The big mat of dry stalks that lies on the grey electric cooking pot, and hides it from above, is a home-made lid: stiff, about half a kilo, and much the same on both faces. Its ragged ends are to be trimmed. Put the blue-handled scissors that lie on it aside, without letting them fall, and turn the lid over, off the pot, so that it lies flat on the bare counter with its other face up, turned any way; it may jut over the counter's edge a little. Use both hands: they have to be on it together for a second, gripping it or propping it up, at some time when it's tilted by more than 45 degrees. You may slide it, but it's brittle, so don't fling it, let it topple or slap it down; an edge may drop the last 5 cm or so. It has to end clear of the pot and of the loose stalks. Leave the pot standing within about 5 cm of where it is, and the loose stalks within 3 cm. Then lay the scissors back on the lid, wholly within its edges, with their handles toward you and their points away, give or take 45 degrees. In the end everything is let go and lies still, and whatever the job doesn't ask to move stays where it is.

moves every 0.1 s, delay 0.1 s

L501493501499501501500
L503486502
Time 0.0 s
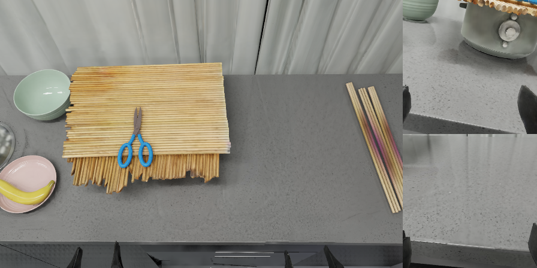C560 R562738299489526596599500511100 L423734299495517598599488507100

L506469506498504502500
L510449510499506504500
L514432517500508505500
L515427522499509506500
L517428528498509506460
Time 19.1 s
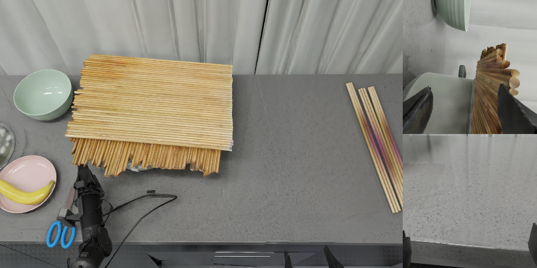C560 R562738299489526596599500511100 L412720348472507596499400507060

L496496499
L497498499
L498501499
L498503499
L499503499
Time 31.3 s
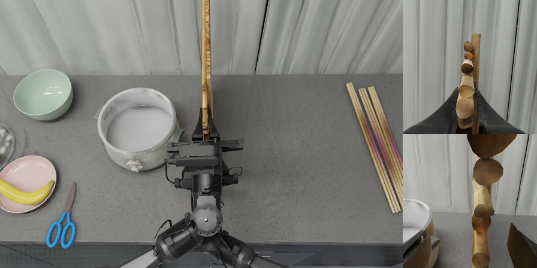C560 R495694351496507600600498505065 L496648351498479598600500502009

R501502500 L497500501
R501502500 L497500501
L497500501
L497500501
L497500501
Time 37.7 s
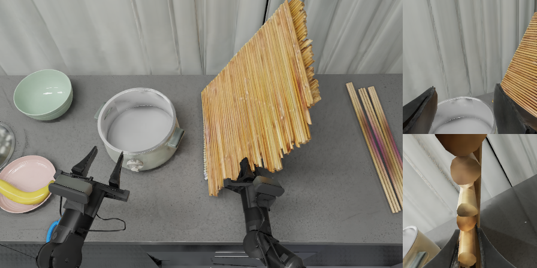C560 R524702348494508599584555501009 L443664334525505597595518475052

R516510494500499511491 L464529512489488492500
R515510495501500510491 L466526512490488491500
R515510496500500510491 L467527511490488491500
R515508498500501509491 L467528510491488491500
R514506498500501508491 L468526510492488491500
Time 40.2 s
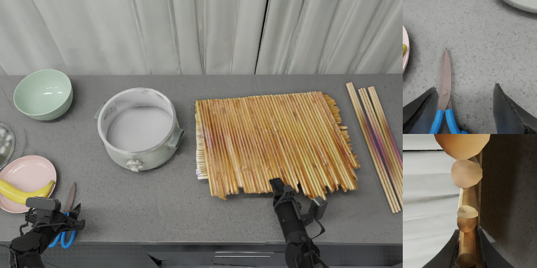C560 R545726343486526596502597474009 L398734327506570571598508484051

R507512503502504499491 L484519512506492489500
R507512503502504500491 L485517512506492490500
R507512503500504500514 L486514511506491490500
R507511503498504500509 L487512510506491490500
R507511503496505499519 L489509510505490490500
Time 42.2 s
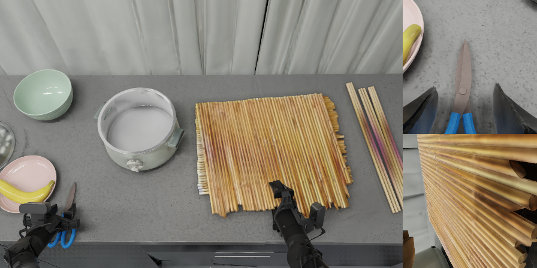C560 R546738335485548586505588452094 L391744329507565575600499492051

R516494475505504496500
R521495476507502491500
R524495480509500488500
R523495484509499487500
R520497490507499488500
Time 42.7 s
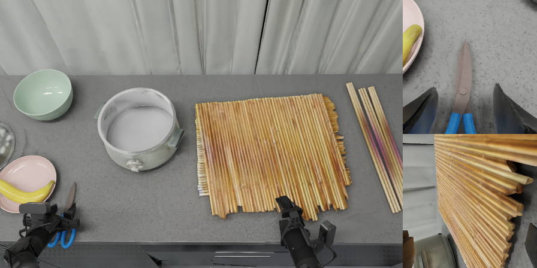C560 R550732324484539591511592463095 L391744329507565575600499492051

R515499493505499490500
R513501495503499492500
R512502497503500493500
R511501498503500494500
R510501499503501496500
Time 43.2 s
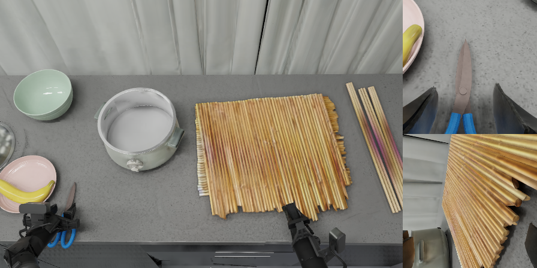C560 R554730319482533593525593472095 L391744329507565575600499492051

R510499500503501497500
R510498500504500497500
R508498502504501499500
R505499504
R502499506502500503500
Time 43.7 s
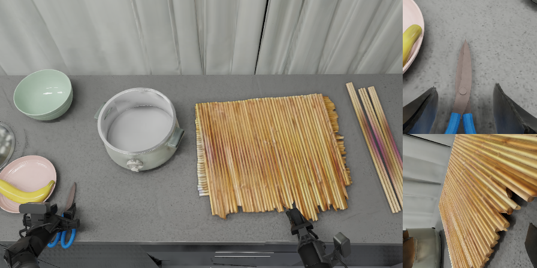C560 R557729317484532593533591475095 L391744329507565575600499492051

R501498507502500504500
R500498507502500504500
R499497507502500504500
R498495505503499505500
R498496505502500505500
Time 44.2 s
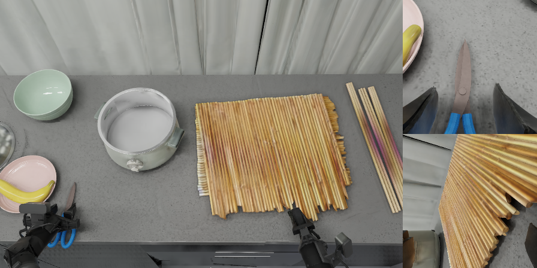C560 R558729317485531594533591476095 L391744329507565575600499492051

R499498503501500504500
R500499502
hold
hold
hold
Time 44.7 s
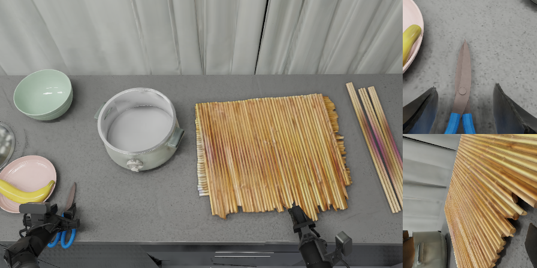C560 R558728318484529595530593477095 L391744329507565575600499492051

hold
hold
hold
hold
hold
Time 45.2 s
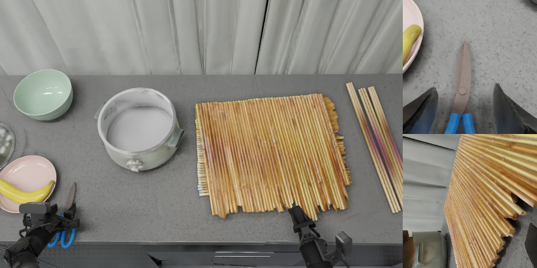C560 R558728318484529594530593477095 L391744329507565575600499492051

L501502503500500500494
L501504506500500500495
L501507511
L500511515
L499513516499500502500
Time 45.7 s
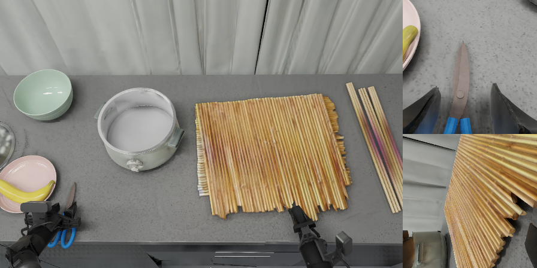C560 R558728318484529594530593477095 L392745331508565576600498492046

L498513515
L498512510
L498511506
L499510503
L500510501
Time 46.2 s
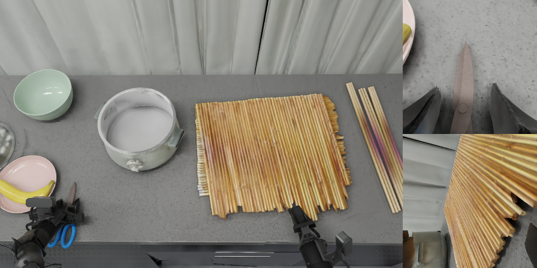C560 R558728318484529594530593477095 L391750335507565575600499493046

L502509500
L503508499
L503508498499501500460
L503508498498501499460
L504508497498501499470
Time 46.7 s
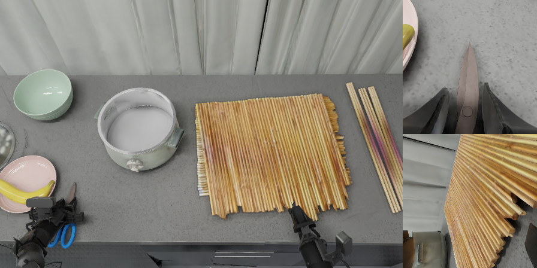C560 R558728318484529594530593477095 L391750336505564577600500493025

L505508497498502499483
L505508497497502499483
L505507497498501499483
L504500497
L504492497
L504477497
L503461498
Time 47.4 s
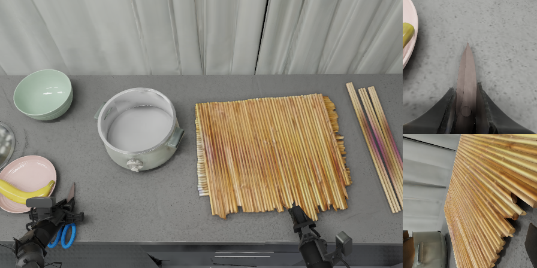C560 R558728318484529594530593477095 L391750336506565575600499493018

L502463501
L500472503502502502490
L499484502502501502490
L498487503502500502490
L497487504503499503490
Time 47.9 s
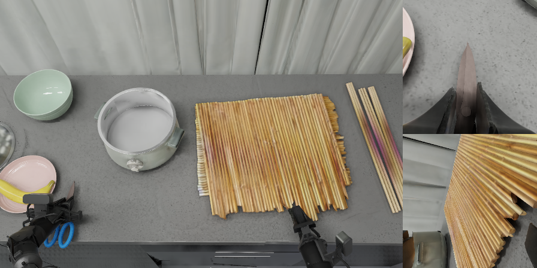C560 R558728318484529594530593477095 L393744335509567573600496491019

L496487504503499503490
L496489503503499503490
L497493502
L497497501
L498499501
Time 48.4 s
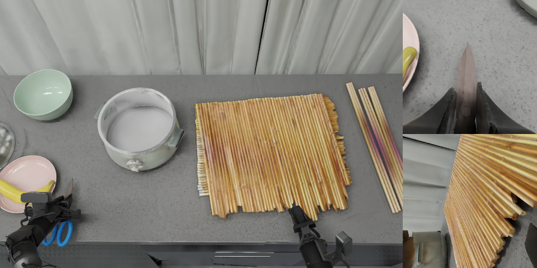C560 R558728318484529594530593477095 L392741335508566575600498491019

L498499501
L498499501
hold
hold
hold
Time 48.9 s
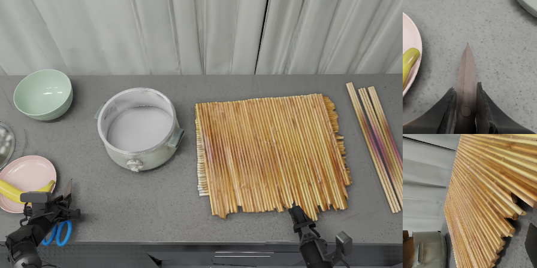C560 R558728318484529594530593477095 L392741336507566575600499492019

hold
L505494499
L510488497500499500490
L521475494500497500490
L529465490499495500490
L539460489498495500490
L543460489498494500490
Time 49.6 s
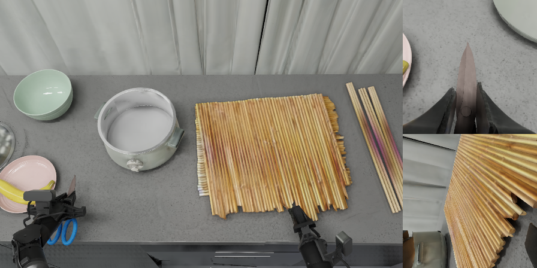C560 R558728318484529594530593477095 L400731334505564576600499494019

L540470492499495500490
L534479496500496501490
L529484500501497502490
L514488504502496503490
L514488506503497504490
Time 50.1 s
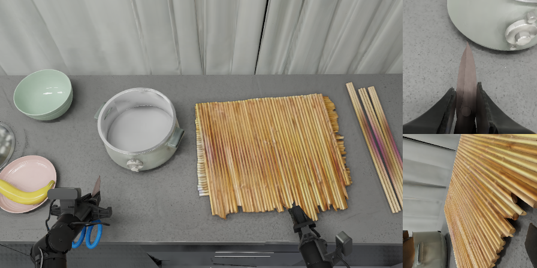C560 R558728318484529594530593477095 L421721329509568573600495492019

L519487509505499505490
L527485510506500505490
L516485512507499504490
L518485514508499504490
L524484515509502505490
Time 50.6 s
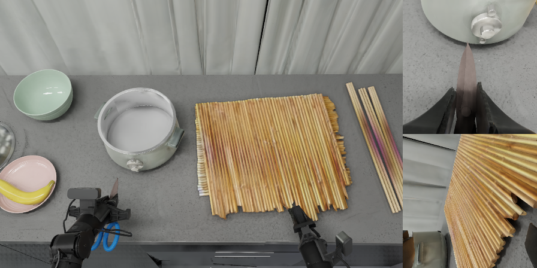C560 R558728318484529594530593477095 L433719327511571570599495490019

L533484516509503504490
L522485517509502504490
L525488519509503504490
L531490520509505505490
L539490520509506504490
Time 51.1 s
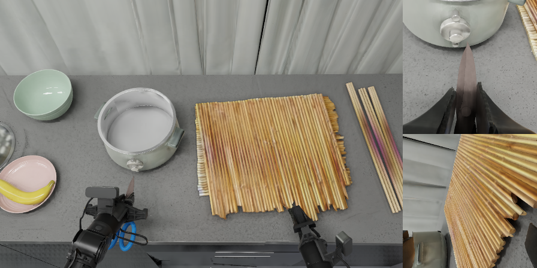C560 R558728318484529594530593477095 L445717328512570570599496487019

L528490519509505504490
L530490521509506504490
L535491522509507504490
L543492524509508504490
L532492521509506503490
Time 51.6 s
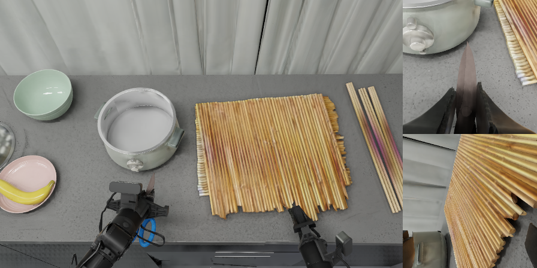C560 R558728318484529594530593477095 L459717330515570570598496482019

L533492523509506503490
L536493526510507503490
L543493528510508504490
L533492524510508503490
L534491526510508502490
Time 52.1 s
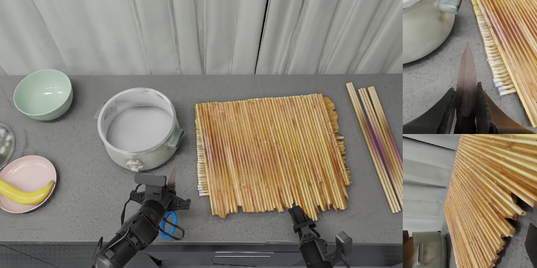C560 R558728318484529594530593477095 L472719336517570569598497479019

L536492529511508502490
L543492532511508502490
L533491526511508502490
L532491527511507502490
L534491530512507501490
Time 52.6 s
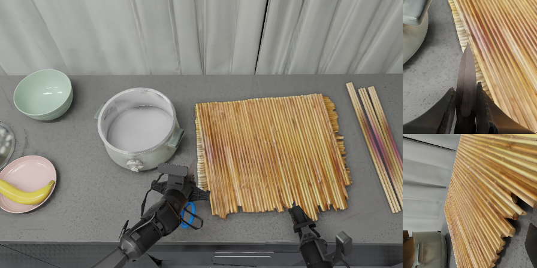C560 R558728318484529594530593477095 L484722343519571568597497476019

L540491534512508501490
L531489527512508501490
L530488528512508501490
L532488531512507501490
L537488536512507500490
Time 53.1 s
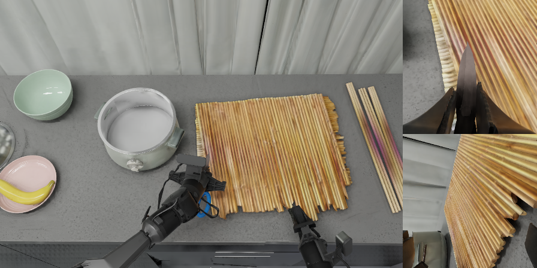C560 R558728318484529594530593477095 L495727352519571568597498475019

L528486527512507501490
L527486527512507501490
L530485529512507500490
L535486534512508500490
L526484525511507501490
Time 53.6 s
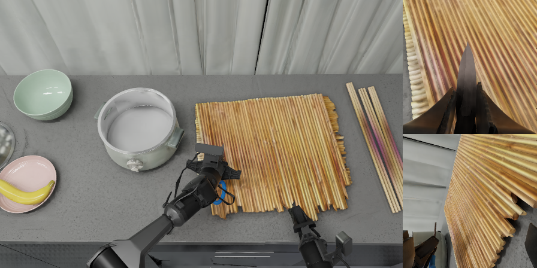C560 R558728318484529594530593477095 L506732362521570568596498473019

L525485525511506501490
L527485527512506500490
L532484532513506499490
L524480524512506500490
L520481521512506500490
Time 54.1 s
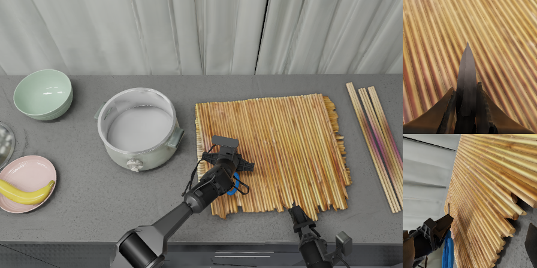C560 R558728318484529594530593477095 L517741371522571567596498471019

L518481520512505499490
L518479521513505499490
L515476519513505499490
L511478515512505500490
L508482512511504500490
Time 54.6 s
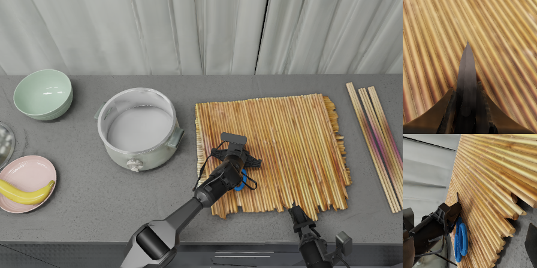C560 R558728318484529594530593477095 L523746377523570568595498469019

L506484510510504500490
L506487509510504500490
L506489510510504501490
L505489509509504501490
L505492509509503501490
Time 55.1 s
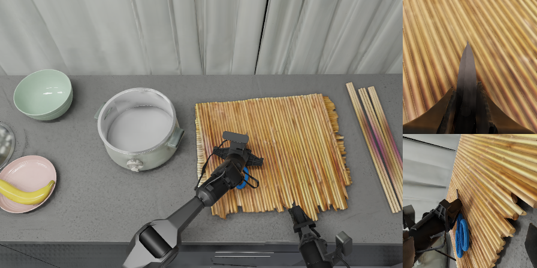C560 R558728318484529594530593477095 L525746378524568569595498469019

L505494509508503502490
L505496508508503502490
L503495507508504502533
L502495505507504502533
L501496506507503503525
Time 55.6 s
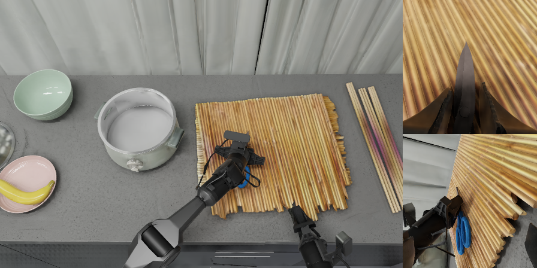C560 R558728318484529594530593477095 L527746379526566570595497468035

L496497507506502504505
L493496508506501504500
L493496508506501504500
L493496508506501504500
L494497507505501503500
